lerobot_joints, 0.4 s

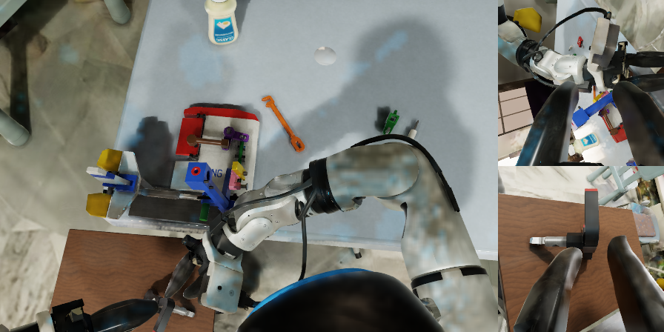R joints -95 -30 105 4 22 -20 17, 174 115 57, -28 76 -59, 50 64 58, 29. L joints -46 120 -44 -13 48 -73 47, 150 141 202, 4 -88 -48, -3 48 -88, 25. Camera 111 33 661, 33 -11 -94, -32 -95 0
{"right_j1.pos": -94.5, "right_j2.pos": -30.0, "right_j3.pos": 105.0, "right_j4.pos": 3.7, "right_j5.pos": 21.9, "right_j6.pos": -19.7, "right_j7.pos": 16.9, "right_grip.pos": 37, "left_j1.pos": -45.8, "left_j2.pos": 120.3, "left_j3.pos": -44.2, "left_j4.pos": -13.1, "left_j5.pos": 48.0, "left_j6.pos": -72.7, "left_j7.pos": 47.2, "left_grip.pos": 31}

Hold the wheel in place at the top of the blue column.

{"right_j1.pos": -93.8, "right_j2.pos": -26.7, "right_j3.pos": 105.0, "right_j4.pos": 5.5, "right_j5.pos": 21.8, "right_j6.pos": -18.1, "right_j7.pos": 16.0, "right_grip.pos": 37, "left_j1.pos": -45.8, "left_j2.pos": 120.3, "left_j3.pos": -44.2, "left_j4.pos": -13.1, "left_j5.pos": 48.0, "left_j6.pos": -72.7, "left_j7.pos": 47.2, "left_grip.pos": 33}
